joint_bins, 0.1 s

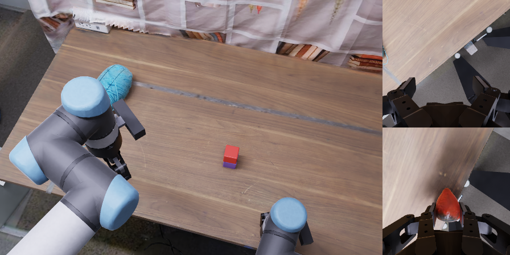R joints -190 -97 149 -142 -90 56, 307 -168 36, 0 0 -100, -91 -41 0, 33. L joints -203 -116 116 -90 -89 17, 334 251 305, 0 1 -100, -65 -76 -1, 85. Camera 25 -17 1132, 47 12 -87, 24 -97 0

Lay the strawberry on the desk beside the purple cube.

128 124 126 134 128 128 0 128 128 128 128 128 128 255
